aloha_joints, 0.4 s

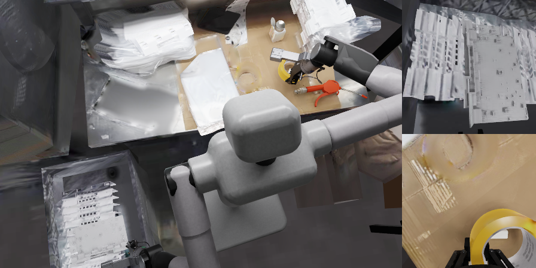R joints 40 87 -62 -120 44 53 31, 314 -307 66, 14 15 -98, 80 -60 2, 19. L joints 72 3 -32 -92 -87 7 8, -142 521 -139, 18 43 -88, 98 -4 18, 22. Camera -113 200 1357, 23 -7 -97, -30 -95 0
[1.255, 0.046, -0.561, -1.607, -1.520, 0.116, 0.140, 0.32, 0.690, 1.527, -1.080, -2.087, 0.764, 0.932, 0.535, 0.27]

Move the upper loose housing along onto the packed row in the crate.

[1.176, 0.126, -0.518, -1.481, -1.547, 0.080, 0.119, 0.31, 0.650, 1.473, -1.116, -2.049, 0.752, 0.914, 0.476, 0.00]
